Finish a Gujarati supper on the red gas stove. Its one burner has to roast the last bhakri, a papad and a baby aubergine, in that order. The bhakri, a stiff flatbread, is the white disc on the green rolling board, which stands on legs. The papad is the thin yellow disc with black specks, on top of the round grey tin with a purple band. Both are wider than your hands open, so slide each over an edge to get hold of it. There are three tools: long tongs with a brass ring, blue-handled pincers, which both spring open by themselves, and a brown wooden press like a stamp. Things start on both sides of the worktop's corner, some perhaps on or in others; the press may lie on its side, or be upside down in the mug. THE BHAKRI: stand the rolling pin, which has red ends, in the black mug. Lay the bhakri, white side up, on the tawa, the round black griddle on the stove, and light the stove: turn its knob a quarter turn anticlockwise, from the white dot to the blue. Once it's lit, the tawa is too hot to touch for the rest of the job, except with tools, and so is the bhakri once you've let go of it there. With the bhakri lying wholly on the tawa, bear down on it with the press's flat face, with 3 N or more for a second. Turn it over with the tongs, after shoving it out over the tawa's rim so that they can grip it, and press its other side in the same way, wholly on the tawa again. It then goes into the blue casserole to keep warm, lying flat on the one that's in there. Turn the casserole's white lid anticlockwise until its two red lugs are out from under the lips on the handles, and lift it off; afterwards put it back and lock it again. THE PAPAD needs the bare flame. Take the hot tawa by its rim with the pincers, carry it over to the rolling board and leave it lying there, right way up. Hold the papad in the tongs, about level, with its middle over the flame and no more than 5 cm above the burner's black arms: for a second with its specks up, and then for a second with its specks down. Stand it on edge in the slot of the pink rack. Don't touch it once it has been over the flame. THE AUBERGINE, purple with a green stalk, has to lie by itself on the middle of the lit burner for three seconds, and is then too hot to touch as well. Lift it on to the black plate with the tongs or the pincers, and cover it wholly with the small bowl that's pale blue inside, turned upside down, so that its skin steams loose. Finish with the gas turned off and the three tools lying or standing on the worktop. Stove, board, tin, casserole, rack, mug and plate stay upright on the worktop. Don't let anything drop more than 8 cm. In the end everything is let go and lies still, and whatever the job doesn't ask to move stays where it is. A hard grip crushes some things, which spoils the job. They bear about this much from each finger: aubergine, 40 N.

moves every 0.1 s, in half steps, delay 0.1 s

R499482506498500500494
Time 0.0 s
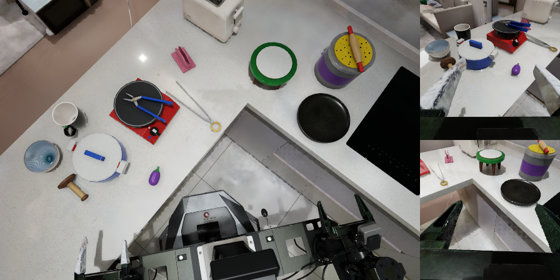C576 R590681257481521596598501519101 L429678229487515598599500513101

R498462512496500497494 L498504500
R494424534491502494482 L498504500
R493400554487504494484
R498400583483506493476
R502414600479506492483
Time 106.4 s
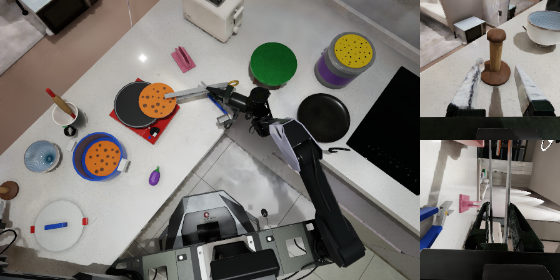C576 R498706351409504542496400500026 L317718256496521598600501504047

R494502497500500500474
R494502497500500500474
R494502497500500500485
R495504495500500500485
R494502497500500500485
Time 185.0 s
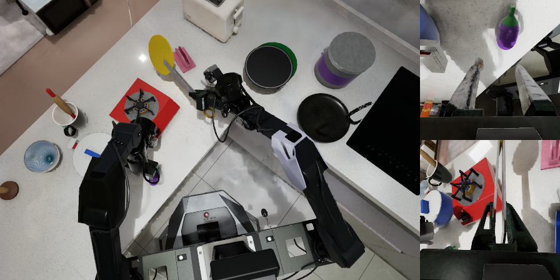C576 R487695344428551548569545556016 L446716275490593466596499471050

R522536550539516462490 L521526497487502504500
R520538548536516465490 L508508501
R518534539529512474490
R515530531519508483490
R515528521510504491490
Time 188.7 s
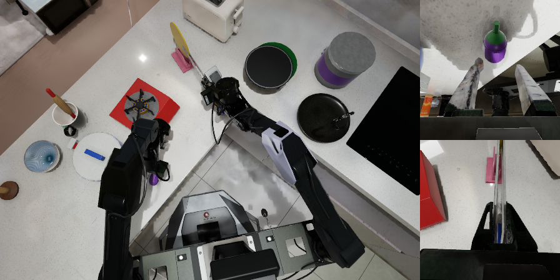C576 R497707360453549574584500553016 L450722275487590458595499470050

R500522500
R500530500
R500536498
R500530498
R500524498
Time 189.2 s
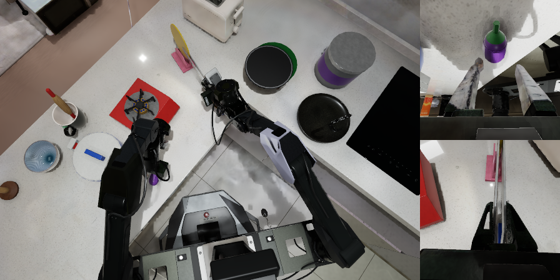C576 R497711360453548574585500553016 L450722275487590458595499470050

R500514500
R500508500
R500506500
R500504500
R500504500
R500504500
hold
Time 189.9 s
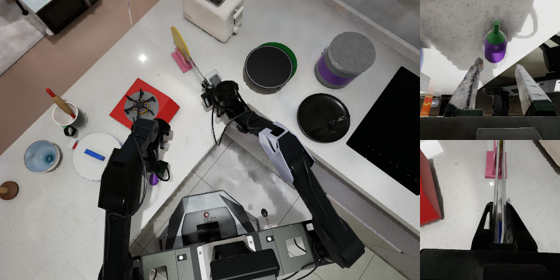C576 R497713360453549574584500554016 L450722275487590458595499470050

hold
hold
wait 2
R500506500
R500514500
R500532498
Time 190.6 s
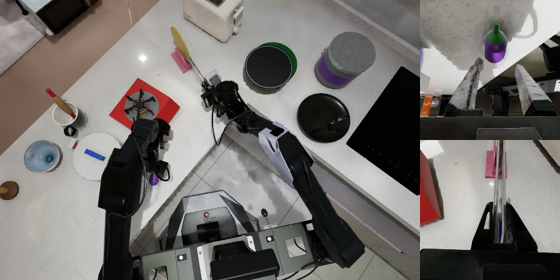C576 R497713360453548574584500553016 L450722275487590458595499470050

R501550496
R501550496
R503544496
R502526498
R502510498
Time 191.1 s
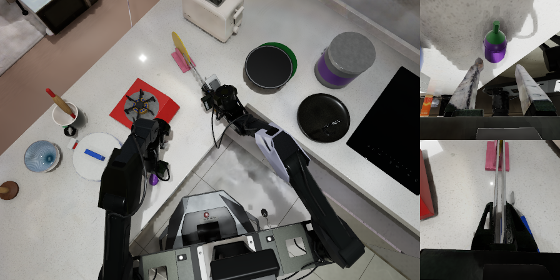C576 R497721360453549574584500554016 L450722275487590458595499470050

hold
hold
hold
R500500498500500500514
R500500498500500500505
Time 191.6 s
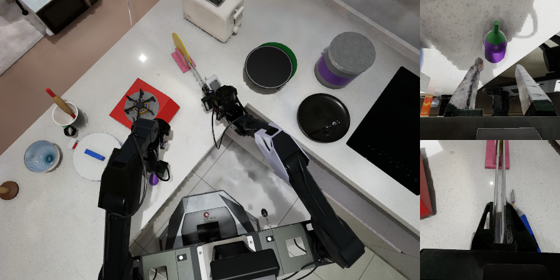C576 R497721360453549574585500553018 L450722275487590458595499470050

hold
R500502500500500500495
hold
hold
R500504498
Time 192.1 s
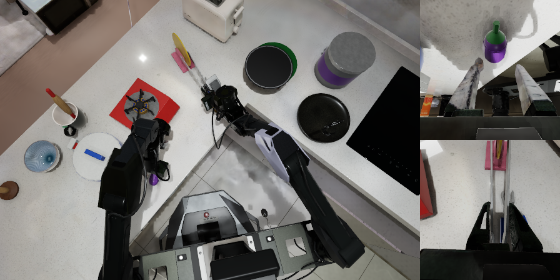C576 R497721360453548574585500553024 L450722275487590458595499470050

R505502493498500500507
R509500485
R517492470
R525484460
R528478454
R528472454
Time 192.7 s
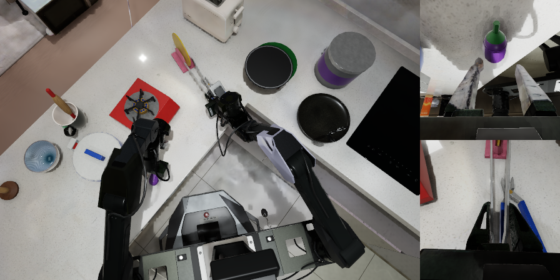C576 R502723354453550573584500554024 L450722275487590458595499470050

R520474467
R512476478
R504484488
R499490496
R496496497
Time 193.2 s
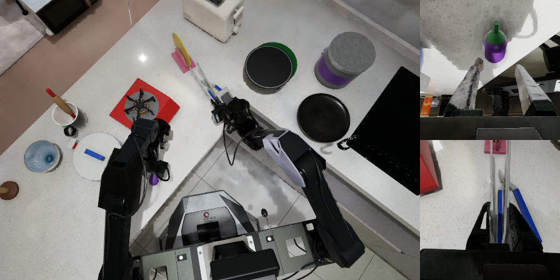C576 R506720348453549574585500553024 L450722275487590458595499470050

R496496497
R496498497
R494496497
R496498497
R496498497
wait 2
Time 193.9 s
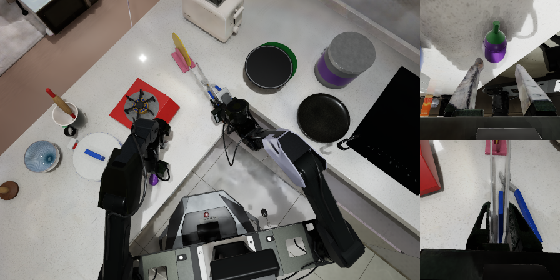C576 R506719348453549574585501553024 L450722275487590458595499470050

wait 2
L497518495
L495538493
L495546491
L497544493
L497534495
L496524497
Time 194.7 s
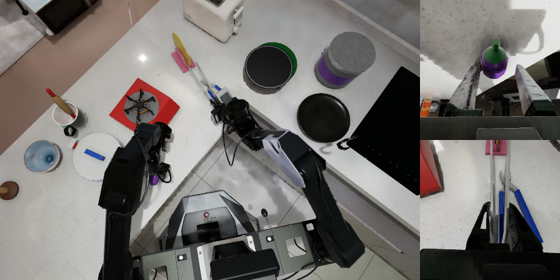C576 R505719348453549574585501553024 L450729274488590459595499470050

L496512499
L496506499
L496504499500500500472
L496502499500500500472
L496502499500500500484
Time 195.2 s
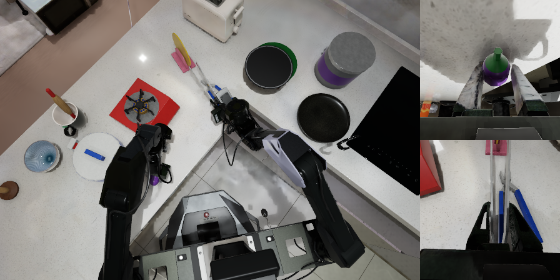C576 R505719348453549574585501553024 L450731274488590459595499470037

L496502499500500500486
L498502500500500500486
L498502500500500500486
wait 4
L500482500
L500462500
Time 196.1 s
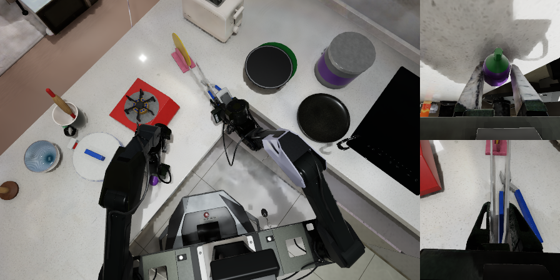C576 R505719347453549574585501553024 L450731274488590458595499470036

L496442510505514495490
L495432528512528488490
L489438541517544483490
L484448546519556481490
L482452548521558483490
